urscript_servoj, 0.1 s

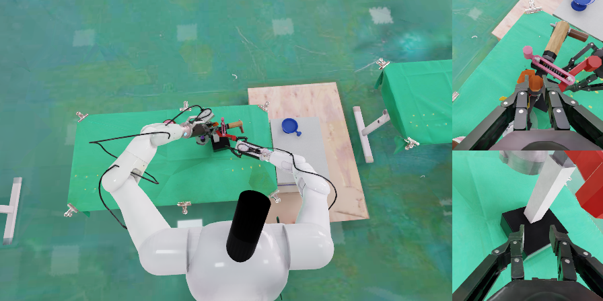R joints 65 -67 -75 27 -17 -44 -54, 516 -1 105, 46 74 -49, 89 -37 28, 38. L joints -90 54 66 -72 94 53 -62, 557 70 251, 40 -51 -76, -79 -61 -1, 20. Camera 55 30 1415, 30 -1 -95, -3 -100 0
servoj([1.1264, -1.1659, -1.3028, 0.4638, -0.2977, -0.7600, -0.9364]) # right
rq_move(155) # right
servoj([-1.5690, 0.9420, 1.1573, -1.2566, 1.6461, 0.9307, -1.0869]) # left
rq_move(203) # left

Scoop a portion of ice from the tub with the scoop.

rq_move(154) # right
servoj([-1.5875, 0.9376, 1.1549, -1.2694, 1.6450, 0.9495, -1.1042]) # left
rq_move(255) # left
